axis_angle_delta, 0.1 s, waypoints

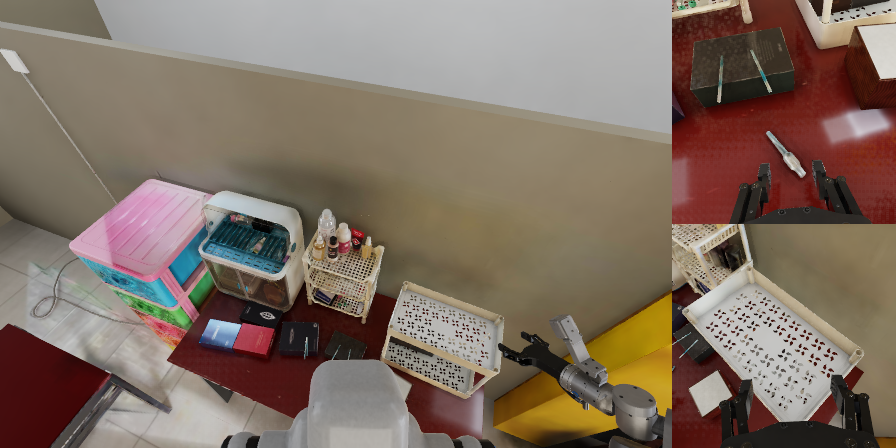R 263 -428 481, 74 33 -58, 41 -91 0, 72. L 212 42 60, 70 -44 -57, -53 -85 0, 41. Camera -63 48 1273, 68 0 -73, 2 -100 1

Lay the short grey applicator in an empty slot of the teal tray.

left position: 2.2 -1.4 -3.2; rotation: -0.17 -0.94 0.30 0.2; gripper: 4.3
